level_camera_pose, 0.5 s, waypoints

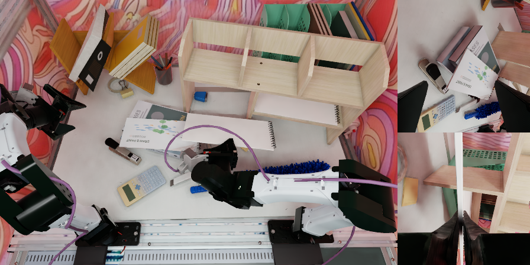R 90 678 360, -3 27 96, 5 -96 27, 5. L -405 642 439, 27 65 72, 59 -70 41, 93. Camera 849, -1 86 50, 100 1 0
R522669340497527596505404527005 L399660360527565572559430541093

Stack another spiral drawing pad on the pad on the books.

R475668349498547588503412547000 L399661360527565572559430541093
